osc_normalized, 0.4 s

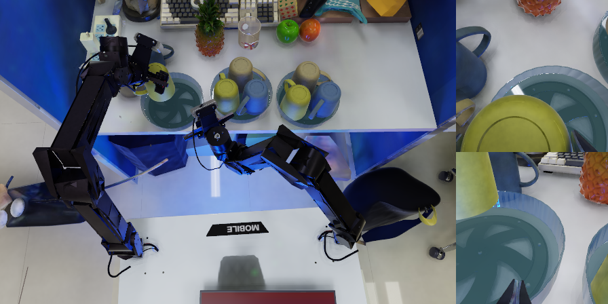R 405 94 55, 89 41 -21, 42 -91 0, 0. L 487 211 153, 53 -35 -77, -53 -85 3, 76. Camera -35 27 925, 32 -2 -95, -7 -100 0

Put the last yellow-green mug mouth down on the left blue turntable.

[0.004, -0.003, 0.005, 0.005, -0.014, -0.003, 1.00, 0.049, -0.113, -0.055, -0.007, -0.008, -0.195, -0.47]
